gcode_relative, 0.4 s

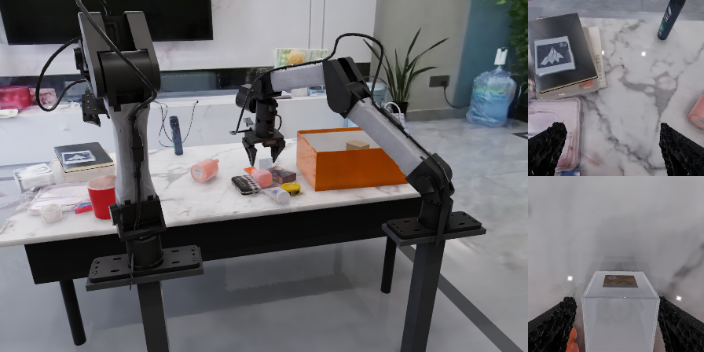R 441 -19 30, 16 4 -99, 20 -98 0, 69. L 363 377 202, 70 0 -71, 0 -100 1, 79. Camera -694 234 456, 90 -20 -38, -22 -97 -1

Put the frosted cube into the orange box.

T1 G91 G1 X-0.5 Y0.3 Z-1.9 A0.0 B0.2 C-0.1 S67.8
T2 G91 G1 X0.0 Y0.0 Z0.0 A0.0 B0.0 C0.0 S79.4
